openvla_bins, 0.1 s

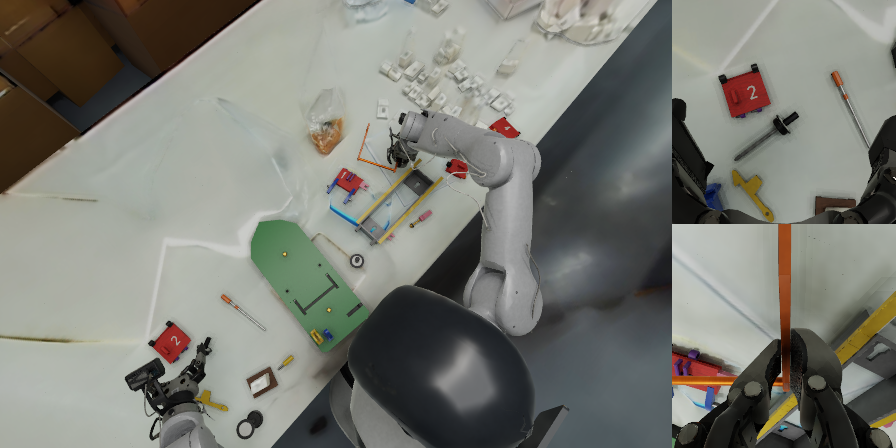R 214 -222 1243, -9 16 98, 95 31 4, 6. L -386 329 873, -42 -48 77, 85 -51 14, 121. Camera 1186, 0 -30 -95

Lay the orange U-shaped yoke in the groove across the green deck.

115 143 117 122 110 120 0 128 128 128 128 128 128 255
